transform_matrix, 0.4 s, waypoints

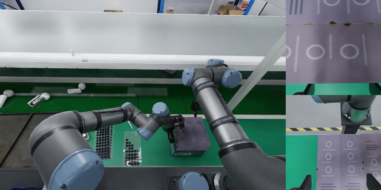R 324 -422 276, -42 0 -91, 0 100 0, 88. L 296 -273 107, 0 -37 -93, -100 1 0, 87. Camera -96 -56 932, 67 -3 -75, -1 -100 2
right matrix: -0.907 0.004 -0.421 0.324 0.003 1.000 0.002 -0.422 0.421 0.001 -0.907 0.276; gripper: 0.088
left matrix: -0.008 -1.000 0.000 0.296 -0.928 0.007 -0.373 -0.273 0.373 -0.003 -0.928 0.107; gripper: 0.087

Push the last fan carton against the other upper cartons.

right matrix: -0.905 0.006 -0.425 0.324 0.008 1.000 -0.003 -0.422 0.424 -0.006 -0.905 0.276
left matrix: -0.004 -1.000 -0.002 0.295 -0.926 0.004 -0.378 -0.251 0.378 0.000 -0.926 0.149; gripper: 0.088
